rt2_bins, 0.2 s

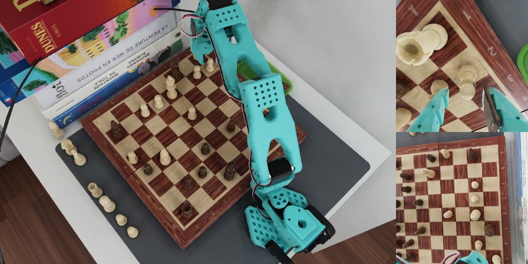R 261 -101 55, 15 -5 -99, -59 -80 -5, 18. Camera -26 180 559, 34 -29 -89, -64 -77 1

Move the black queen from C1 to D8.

0 128 128 133 126 122 128 199
